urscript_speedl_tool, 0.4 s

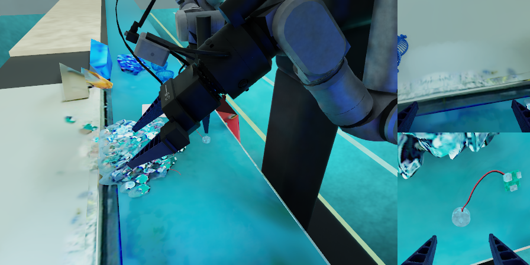R 23 425 732, 0 100 1, 9 -1 100, 56. L -98 244 368, -80 59 -14, -14 5 99, 103. Camera 481, 0 52 85, 100 0 0

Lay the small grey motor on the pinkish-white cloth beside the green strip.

speedl(in_tool([-0.002, 0.001, 0.059, 0.00, 0.00, 0.93]), a=5) # right
rq_move(161) # right
speedl(in_tool([0.000, 0.000, 0.000, 0.00, 0.00, 0.00]), a=5) # left
rq_move(0) # left
